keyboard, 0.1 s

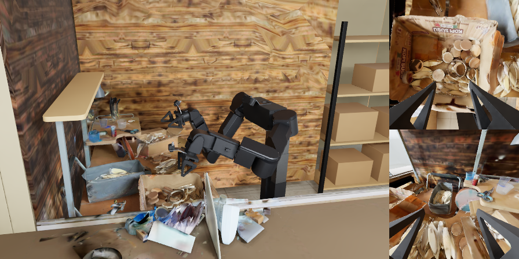R -159 623 1816, -86 20 -46, -47 0 88, 99. L -57 693 1367, -41 91 -8, -25 -2 97, 65. Base. Camera 864, 0 34 94, 100 0 0

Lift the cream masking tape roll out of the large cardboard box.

L> f16 w2 i3 x30
